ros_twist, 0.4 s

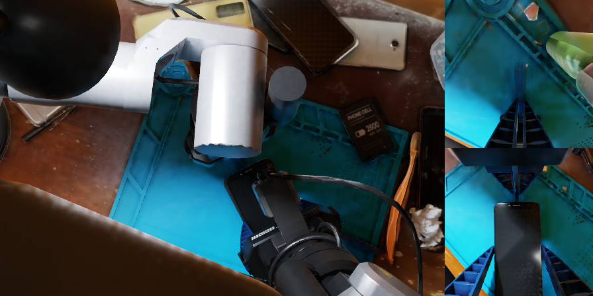R 234 -92 39, 33 38 -86, 76 -65 0, 70. L 305 -9 20, 0 -1 -100, 75 -66 0, 6. Camera 149 -54 893, 17 7 -98, 38 -92 0

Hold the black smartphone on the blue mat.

right_twist: {linear: {x: -0.020, y: 0.023, z: 0.002}, angular: {x: -0.02, y: 0.02, z: 0.07}}
right_gripper: {position: 0.056}
left_twist: {linear: {x: 0.006, y: 0.008, z: 0.006}, angular: {x: 0.00, y: 0.00, z: -0.04}}
left_gripper: {position: 0.000}
